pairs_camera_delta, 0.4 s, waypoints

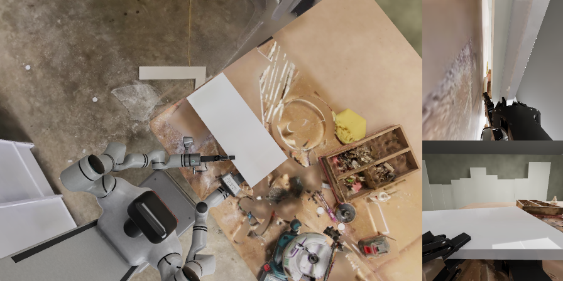R 196 111 1487, 74 -55 39, 62 78 -7, 24. L 89 75 1425, 100 -5 -4, -5 -13 -99, 17. Camera 1509, 0 -10 -100

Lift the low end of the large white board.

R: position x=-4 y=+4 z=-2 rotation rx=+0.1 ry=+0.1 rz=+0.2 grip=-4 | L: position x=+0 y=+0 z=+0 rotation rx=+0.1 ry=+0.0 rz=+0.0 grip=-17
